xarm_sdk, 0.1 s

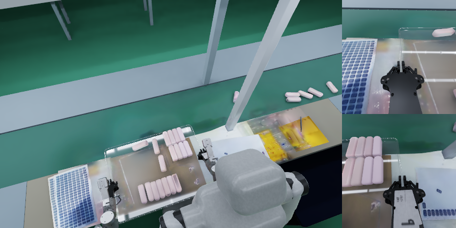R 346 -73 34, 77 -7 -64, -4 -100 6, 8. L 327 473 35, 86 2 -50, 2 -100 0, 7. Camera -51 243 1168, 52 -16 -84, -29 -96 0
right.set_servo_cartesian([346.0, -73.4, 33.6, 174.7, -50.3, 1.6])
right.set_gripper_position(92)
left.set_servo_cartesian([326.7, 473.0, 35.5, 179.5, -59.7, 1.6])
left.set_gripper_position(85)

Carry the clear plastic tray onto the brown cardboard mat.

right.set_servo_cartesian([344.4, -71.6, 37.4, 174.7, -50.8, 1.7])
right.set_gripper_position(0)
left.set_servo_cartesian([323.8, 476.4, 37.3, 179.6, -60.1, 1.9])
left.set_gripper_position(0)
